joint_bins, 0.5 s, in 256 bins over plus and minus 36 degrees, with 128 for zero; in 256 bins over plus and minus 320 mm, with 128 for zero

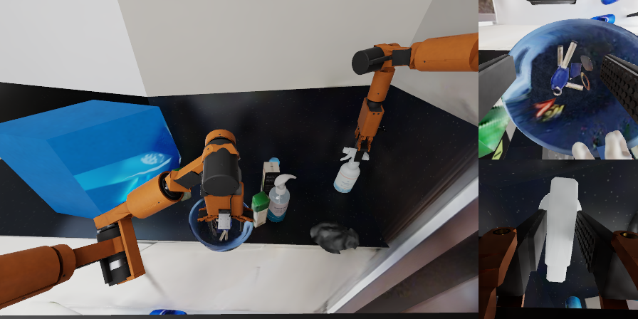R joints 14 90 -64 -41 -33 -71 -57, 615 -405 173, -3 -11 -99, -97 24 1, 26. L joints -128 -108 158 -101 -32 127 94, 372 31 125, 7 0 -100, 2 100 0, 72. Torso joints 30. Base. Camera 57 1 701, 71 -1 -70, -1 -100 1

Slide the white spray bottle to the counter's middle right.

134 128 127 118 130 131 129 71 128 128 128 128 128 128 128 254 128 128 128 128
